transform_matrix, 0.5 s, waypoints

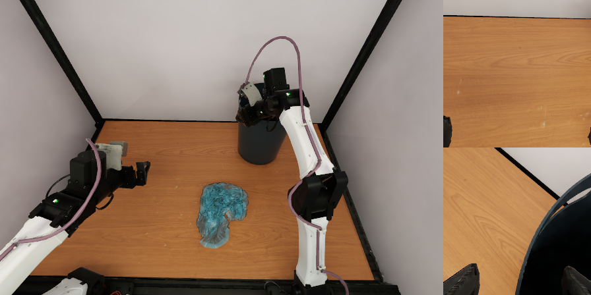R 532 -137 272, 53 46 -71, 69 -73 3, 59. L 324 221 242, 83 -17 -53, -12 -98 13, 90. Camera -55 -56 811, 63 0 -78, 2 -100 1
right matrix: 0.505 0.685 0.525 0.532 0.507 -0.728 0.462 -0.137 0.699 0.033 -0.714 0.272; gripper: 0.059
left matrix: 0.540 -0.119 0.833 0.324 0.045 -0.984 -0.169 0.221 0.841 0.129 -0.526 0.242; gripper: 0.090

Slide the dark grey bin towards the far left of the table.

right matrix: 0.498 0.680 0.539 0.531 0.499 -0.733 0.463 -0.137 0.710 0.039 -0.704 0.278; gripper: 0.016
